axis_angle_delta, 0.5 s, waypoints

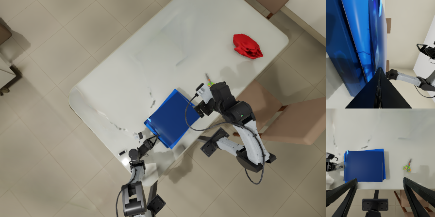R 279 -354 353, 47 1 -88, 1 -100 0, 98. L 309 -51 92, 0 -99 -16, 1 -16 99, 0. Camera 313 -114 1086, 10 -10 -99, -70 -71 0

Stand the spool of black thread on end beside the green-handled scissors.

right position: 0.0 0.0 0.0; gripper: 9.8
left position: 0.2 1.8 0.9; rotation: 0.13 0.40 0.91 1.3
